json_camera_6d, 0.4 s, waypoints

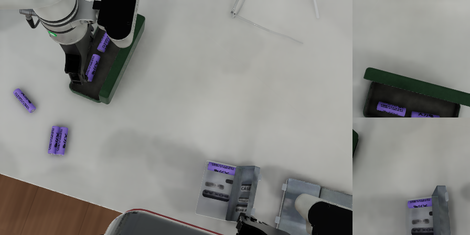R 115 168 945, -35 -23 91, 87 29 41, 9. L -151 -98 961, 2 23 97, -14 96 -23, 58. Camera 1017, 0 -23 -97
{"right": {"position": [0.115, 0.168, 0.945], "rotation": [0.356, -0.930, -0.095, 0.865, 0.289, 0.409], "gripper": 0.009}, "left": {"position": [-0.151, -0.098, 0.961], "rotation": [0.990, 0.133, -0.053, -0.142, 0.963, -0.227], "gripper": 0.058}}

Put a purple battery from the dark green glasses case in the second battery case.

{"right": {"position": [0.115, 0.169, 0.945], "rotation": [0.355, -0.930, -0.094, 0.866, 0.289, 0.409], "gripper": 0.003}, "left": {"position": [-0.177, -0.118, 0.966], "rotation": [0.951, 0.301, -0.068, -0.309, 0.926, -0.215], "gripper": 0.059}}
